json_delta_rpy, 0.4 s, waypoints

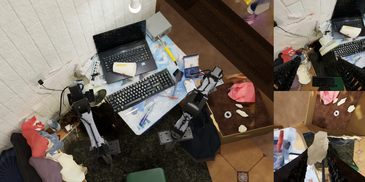R 256 -494 432, 10 -13 -99, -96 -26 -6, 43. L 269 275 710, 53 2 -85, 1 -100 -2, 93. Camera -355 84 2518, 31 -6 -95, -19 -98 0

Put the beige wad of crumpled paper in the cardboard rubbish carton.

{"right": {"position": {"x": 11.2, "y": -102.0, "z": -80.1}, "rotation": {"roll": -2.7, "pitch": -5.0, "yaw": 10.2}, "grip": 0.41}, "left": {"position": {"x": 0.1, "y": -0.2, "z": 0.0}, "grip": 1.00}}
